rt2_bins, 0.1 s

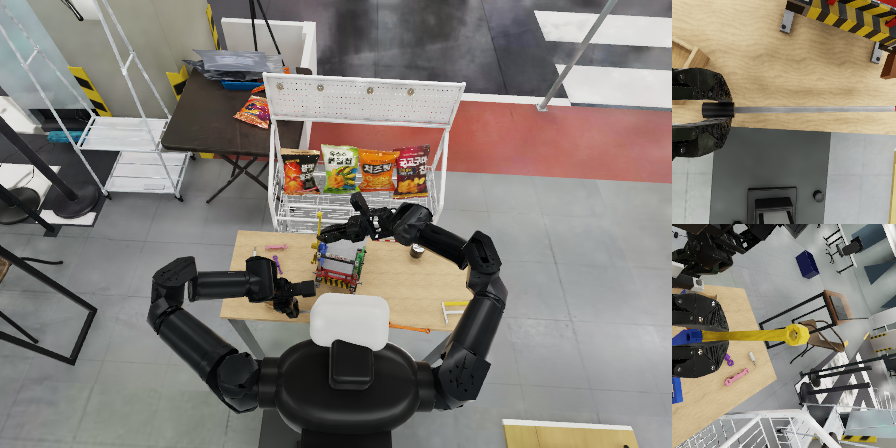R 517 79 264, 4 87 -48, 93 -20 -30, 10. L 319 163 42, 0 -24 -97, -100 -5 1, 18. Camera -125 42 1408, 52 -1 -85, 2 -100 3

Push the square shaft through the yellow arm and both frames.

0 128 128 128 128 128 128 255 132 143 137 128 129 125 255
